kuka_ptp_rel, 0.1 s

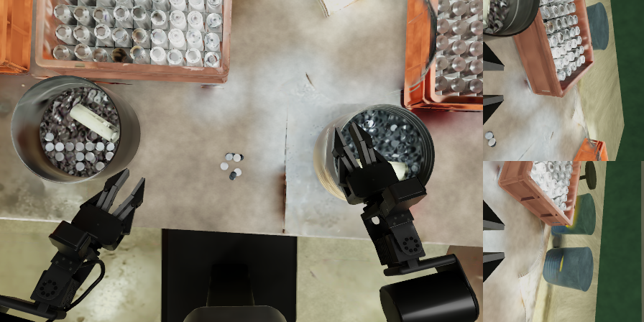R joints 45 -18 -7 -152 -17 35 5, 339 -201 243, 88 28 -37, 30 -95 0, 24. L joints 67 27 12 -153 16 21 -10, 249 193 215, 78 -43 -46, -48 -88 1, 27. Camera 301 15 867, -2 -4 -100, 1 -100 4

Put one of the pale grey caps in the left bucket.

R: PTP_REL {A1 -0.04, A2 -1.75, A3 -0.06, A4 -0.57, A5 -1.19, A6 1.57, A7 -0.48}
R: GRIP(22.4)
L: PTP_REL {A1 -2.65, A2 2.75, A3 -0.59, A4 0.03, A5 0.60, A6 3.45, A7 -1.39}
L: GRIP(25.5)
